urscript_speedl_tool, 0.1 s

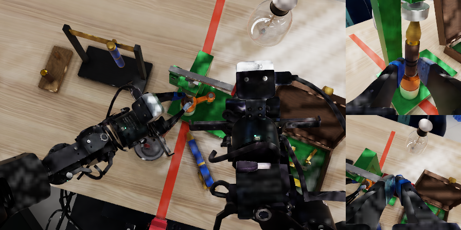R 113 531 162, 10 62 78, 99 -15 0, 0. L 25 716 192, 85 18 49, 50 1 -87, 16. Camera 818, 0 98 22, 100 0 0

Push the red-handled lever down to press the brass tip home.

speedl(in_tool([-0.040, 0.016, 0.029, -0.01, -0.01, 0.23]), a=5) # right
rq_move(255) # right
speedl(in_tool([0.009, 0.000, 0.001, 0.00, 0.08, 0.00]), a=5) # left
rq_move(255) # left
